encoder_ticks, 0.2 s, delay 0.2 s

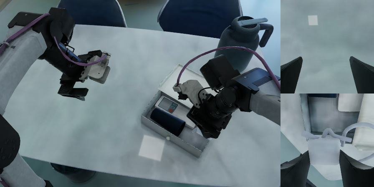R joints 31 87 67 -56 -9 -27, 240 -151 126, 13 27 -95, 86 -51 -3, 50. L joints -7 98 95 -81 29 97, 322 215 203, 2 -50 -87, -96 22 -16, 85. Camera -75 15 766, 55 6 -83, 7 -100 -3
2403,3038,2814,1414,1944,1746,50,1963,3160,3123,1126,2383,3146,85

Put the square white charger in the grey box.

2401,3055,2837,1416,1956,1751,10,1995,3136,3123,1109,2396,3175,85
